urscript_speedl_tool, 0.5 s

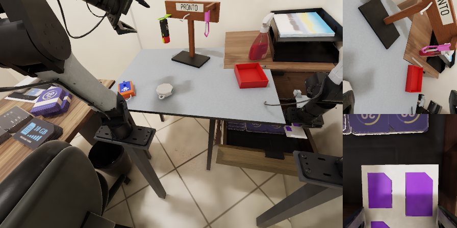R 435 568 403, 6 96 27, 97 1 -22, 67. L -133 150 603, 59 62 52, 69 -72 7, 89. Camera 438, -10 73 68, 99 14 0

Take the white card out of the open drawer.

speedl(in_tool([0.033, 0.009, -0.109, -0.02, 0.05, 0.04]), a=5) # right
rq_move(187) # right
speedl(in_tool([-0.025, -0.004, 0.050, -0.30, -0.11, -0.32]), a=5) # left
rq_move(27) # left
